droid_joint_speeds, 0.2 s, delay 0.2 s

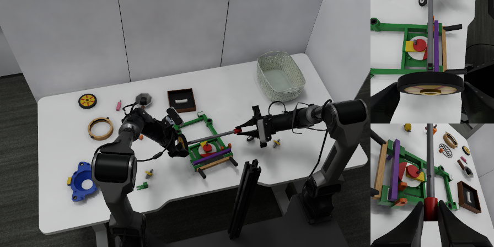R joints 1 95 -31 -88 -57 -9, 272 -121 127, 28 84 -46, 80 5 59, 16. L joints -14 86 -50 -43 55 84, 239 101 154, -2 -60 -80, -97 -20 17, 73. Camera -433 230 1231, 57 -12 -81, -21 -98 0

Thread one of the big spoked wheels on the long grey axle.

[0.00, 0.00, 0.00, 0.00, 0.00, 0.00, 1.00, -0.05, 0.01, -0.01, 0.00, -0.03, -0.04, 0.68]
